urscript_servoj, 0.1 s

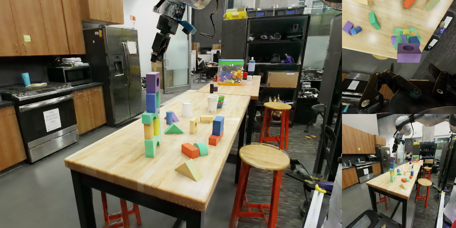R joints -3 4 -2 -91 11 112 -37, 658 -22 378, 30 17 -94, -48 88 0, 87. Camera 88 580 424, 61 -74 -30, -77 -63 -1
servoj([-0.0582, 0.0725, -0.0333, -1.5800, 0.1929, 1.9576, -0.6479])
rq_move(1)

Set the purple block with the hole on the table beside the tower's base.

servoj([-0.0552, 0.0743, -0.0315, -1.6265, 0.1938, 2.0056, -0.6497])
rq_move(0)
